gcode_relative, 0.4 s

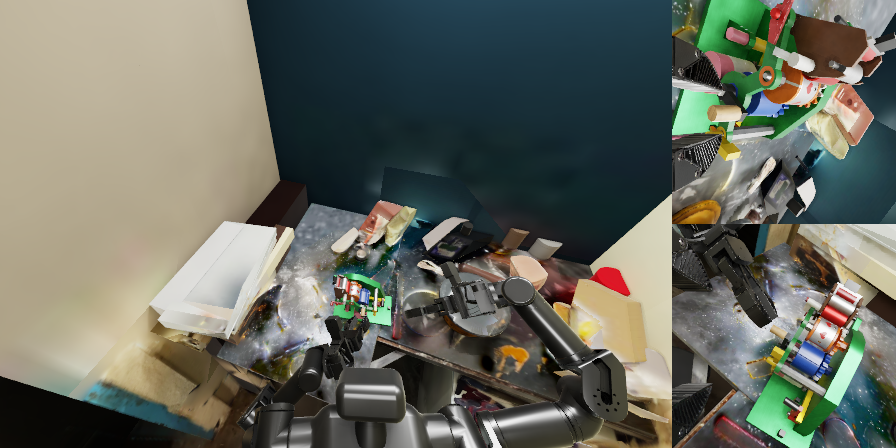R 356 -200 305, 18 64 -75, 38 -74 -55, 82. L 400 -25 170, 81 -40 -43, -16 -85 50, 38. Camera -75 76 1192, 70 -1 -71, -2 -100 0

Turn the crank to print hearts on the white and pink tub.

T1 G91 G1 X0.0 Y0.0 Z0.0 A0.0 B0.0 C0.0 S82.5
T2 G91 G1 X5.4 Y-3.3 Z-3.5 A0.0 B0.0 C0.0 S38.1
